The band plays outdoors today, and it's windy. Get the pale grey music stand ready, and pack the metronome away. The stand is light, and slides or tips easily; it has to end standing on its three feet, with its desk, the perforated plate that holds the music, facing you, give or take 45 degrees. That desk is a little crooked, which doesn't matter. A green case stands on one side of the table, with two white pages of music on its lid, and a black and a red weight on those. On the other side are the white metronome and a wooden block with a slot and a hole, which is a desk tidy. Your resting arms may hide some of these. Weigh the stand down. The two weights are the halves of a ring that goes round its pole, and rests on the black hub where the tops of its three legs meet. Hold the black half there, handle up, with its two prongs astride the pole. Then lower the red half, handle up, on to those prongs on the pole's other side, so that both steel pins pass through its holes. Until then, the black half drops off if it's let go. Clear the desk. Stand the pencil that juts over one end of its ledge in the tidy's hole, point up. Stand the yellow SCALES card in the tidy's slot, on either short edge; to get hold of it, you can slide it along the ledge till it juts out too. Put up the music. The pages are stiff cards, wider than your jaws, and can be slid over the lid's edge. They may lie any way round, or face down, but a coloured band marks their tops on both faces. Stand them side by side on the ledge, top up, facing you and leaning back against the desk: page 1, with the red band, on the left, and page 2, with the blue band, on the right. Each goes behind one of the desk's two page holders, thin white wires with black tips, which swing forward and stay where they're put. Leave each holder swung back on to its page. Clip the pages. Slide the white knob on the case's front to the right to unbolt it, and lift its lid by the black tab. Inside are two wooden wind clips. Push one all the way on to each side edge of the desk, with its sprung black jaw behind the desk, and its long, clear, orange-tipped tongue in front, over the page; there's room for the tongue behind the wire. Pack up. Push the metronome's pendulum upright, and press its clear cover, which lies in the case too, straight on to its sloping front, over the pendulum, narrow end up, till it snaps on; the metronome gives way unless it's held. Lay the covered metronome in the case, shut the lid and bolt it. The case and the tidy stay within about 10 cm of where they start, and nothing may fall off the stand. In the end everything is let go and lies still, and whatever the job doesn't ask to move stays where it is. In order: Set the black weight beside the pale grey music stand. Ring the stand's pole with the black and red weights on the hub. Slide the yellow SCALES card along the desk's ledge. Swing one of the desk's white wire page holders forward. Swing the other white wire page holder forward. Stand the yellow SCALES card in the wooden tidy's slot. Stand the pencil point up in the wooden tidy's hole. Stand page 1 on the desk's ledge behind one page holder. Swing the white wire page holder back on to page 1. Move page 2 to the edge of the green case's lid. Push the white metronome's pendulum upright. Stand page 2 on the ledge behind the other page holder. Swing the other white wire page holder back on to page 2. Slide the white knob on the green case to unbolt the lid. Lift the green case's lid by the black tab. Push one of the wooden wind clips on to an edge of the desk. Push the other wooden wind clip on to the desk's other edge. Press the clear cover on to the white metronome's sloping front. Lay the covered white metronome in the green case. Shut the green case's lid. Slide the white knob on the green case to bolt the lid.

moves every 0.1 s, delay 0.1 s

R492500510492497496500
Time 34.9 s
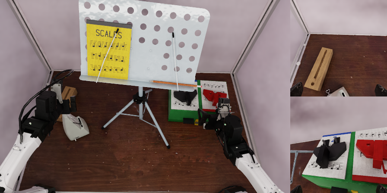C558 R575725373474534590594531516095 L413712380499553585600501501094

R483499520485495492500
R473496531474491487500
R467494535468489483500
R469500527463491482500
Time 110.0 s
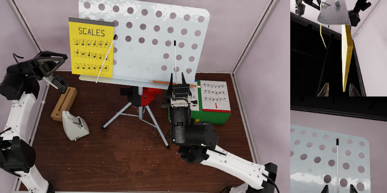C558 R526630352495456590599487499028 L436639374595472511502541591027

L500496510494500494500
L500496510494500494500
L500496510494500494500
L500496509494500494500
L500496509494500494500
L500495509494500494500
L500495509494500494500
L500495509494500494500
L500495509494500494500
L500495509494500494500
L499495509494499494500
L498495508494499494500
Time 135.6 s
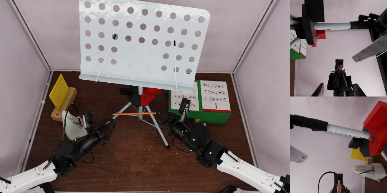C558 R514687351429499570514598516006 L474697344574479564486402484039

L499497499
L500498499
hold
hold
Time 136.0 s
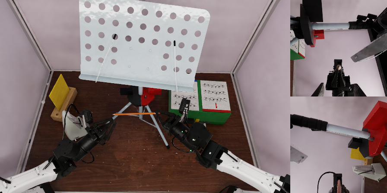C558 R514687351429499571515598516006 L474696343574478564484403484039

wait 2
L503499503
L507498506
L512497511
L516496514
L517496515
L517495515
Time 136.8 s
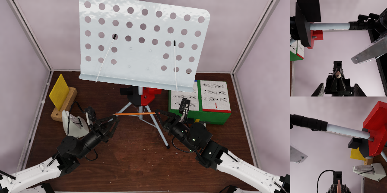C558 R514687351429499571515598516006 L477695346574478564485402484039

L514495513
L512496511
L507498507
L503499504
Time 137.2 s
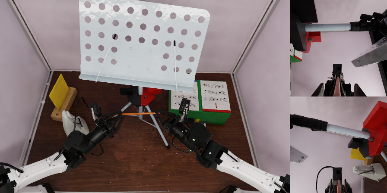C558 R514687351429499571515598516006 L482693350574478564484403484039

L501500502500500500460
L500501502500500500460
L500501502500500500477
L500500501500500500495
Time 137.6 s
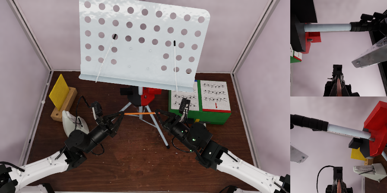C558 R514687351429499571514598516006 L483693351574478564484403484005

L500500502500500500495
L500500502500500500495
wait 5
R500501500500500500531
R500501500500500500531
R500501500500500500525
hold
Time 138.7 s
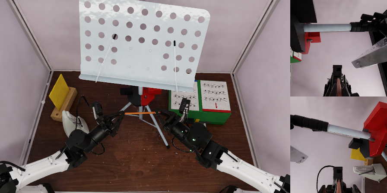C558 R514687351429499571515598516035 L483693351574478564484403484006

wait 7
R509502492
R518502483
R530507484502498493500
R540508488504496487500
R545518512508490475500 L486497500503503508495
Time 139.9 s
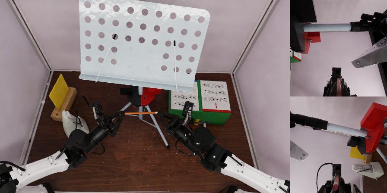C558 R518687348429499570516597518035 L483693351574478564484403484006

R545535532510486463500 L473493500506505517495
R543550543510480454500 L451493501509506529495
R538549539510474451500 L439496500511507539495
R535541533511470453500 L436508505507505546495
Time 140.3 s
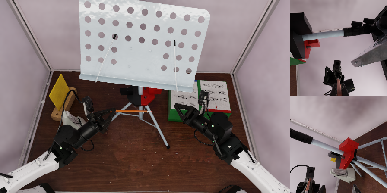C558 R536694362430516569545586526035 L471688353577482562495403477006

R536537530512469454500 L437524509502502550495
R535538530512469454465 L443542521495498554495
R536540533511470454465 L444554530490495555495
R538543534511471453481 L453556542491498558495
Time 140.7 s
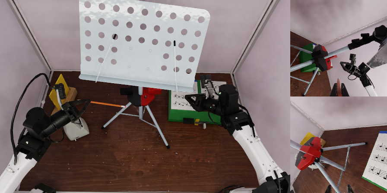C558 R549703379430542558570555545010 L448683360574506567536412469005

R541544535510472452500 L458557549493502560495
R546544535510473451500 L461561550496507559495
R551542537510475450500 L458562548500510556495
R557540539510477450500 L445562536501507548495
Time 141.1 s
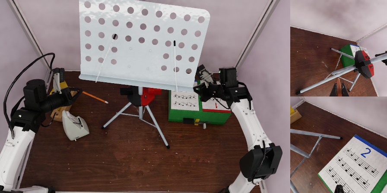C558 R561716397445567549572508569000 L435696380558546567578445470005

R560538540510479450500 L436558528501504541495
R561535540511480452500 L429552517500500535495
R561533540511482453500 L427547512499498530495
R556528538510484457500 L432547506497497526495
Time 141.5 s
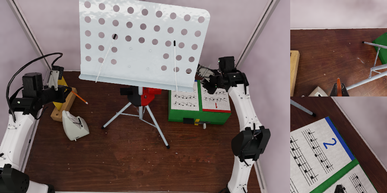C558 R576727413470581551551469580000 L415708388539560570592475469006

R551524537509485460500 L436549501494496522495
R544519531507487466500 L446545498493496518495
R539515527506489471500 L453538497493497516495
R534511522505492476500 L462531496494498513495
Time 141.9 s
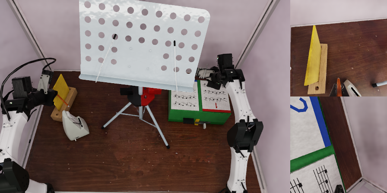C558 R586735423488583554527450582000 L399718389526567569596489475006

R530506520505493479500 L467528496494498511495
R525503516505495484500 L473526495494498509495
R521502513504497487500 L477524496495498507495
R517500508502499492500 L484520497495499505495
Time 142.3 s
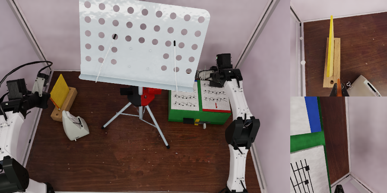C558 R593738429500582558508442581000 L390723388517571568597498478006

R514500504501501496500 L489516498496499504495
R512501501 L493513499496500503495
R511499499 L494512499496500502495
R510499499 L495512499496500502495
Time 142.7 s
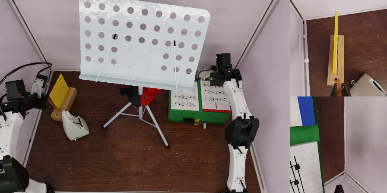C558 R594738431502581559504441581000 L388724387516572568597500478006

R510500498 L495512499496499502495
R510500498 L495512499497499502495
R510500498 L495512499497499501495
R510500498 L495512499496499501495
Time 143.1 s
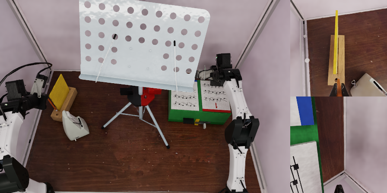C558 R594738431503581559504441580000 L388724387516572568597500478006

R510500498 L496511499496499501495
R510500498 L496511499496499501495
R509500498 L495511499496499501495
R507500498 L496511499496499501495
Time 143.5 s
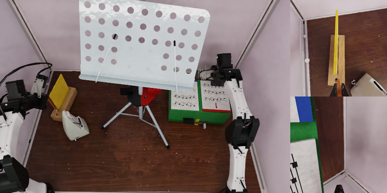C558 R595738431503581559504441580000 L388724388515572568597500478006

R506500498 L496511499496499501495
R505500498 L496511499496499501495
R504500498 L496511499496499501495
R501500498 L496511499496499501495
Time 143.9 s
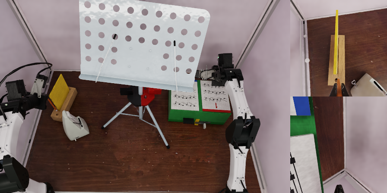C558 R596738431504581559505441580000 L388724388515572568598500478006

R499500498 L496510499497500501495
R499500498 L497507498
R499499499 L498504497
L499503497
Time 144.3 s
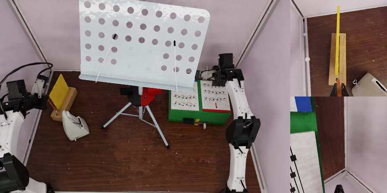C558 R597739431504581559505441581000 L387726388515573567598501478006

R499499499 L499503497
R498499499 L499503497
R498499499 L499503497
R499499500 L499503497
R498504498 L498504497
R499509497 L498506497
R499515496 L499509497
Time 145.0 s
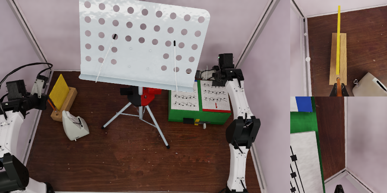C558 R597740430504582558505442581000 L387726388514573567598501478006

R498512496 L500511498500500500495
R498500499505500501500 L501510500
R498502497503500501500 L501507502
R498505497 L500502503504500500495
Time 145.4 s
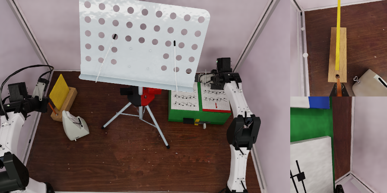C558 R597746430504581558505442581000 L386731386515575564598500478006

R498507496 L500504501
R498506494 L499502500
R498505492 L497499499
R498504490 L496498499
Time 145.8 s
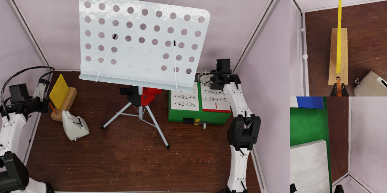C558 R597747432504579561506439579000 L386733387514574566598500478006

R498504490497500500500 L496498499
R498505486496500500500 L498499499
R498506482496500500500 L500500499
R498507475495500500500 L502501499
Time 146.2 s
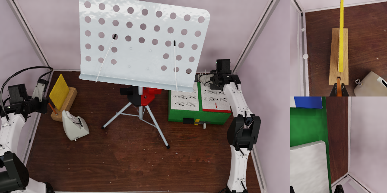C558 R597747432504579561506439579000 L386733387515574566598500478006

R497509469493500500500 L504501500
R497510463492500500500 L504502500
R496511455489500501500 L504503500
R495515449487500501500 L501505499
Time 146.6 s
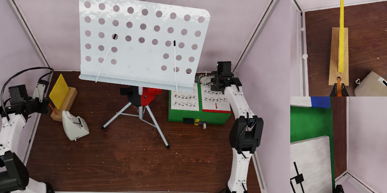C558 R597745429504577564506436576000 L386734387515574566598500478005

R494518446486500501500 L500505499
R493519452487500501500 L500502499
R493521456487500501500
R494521466488500501500 L502498500
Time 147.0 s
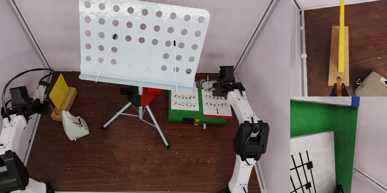C558 R597744419504579561506438579000 L386736387515574566598500478005

R495522472489500501500 L502498500
R495522476489500500500 L502498500
R495522477489500500500 L502498500
R495522477489500500500 L502498500
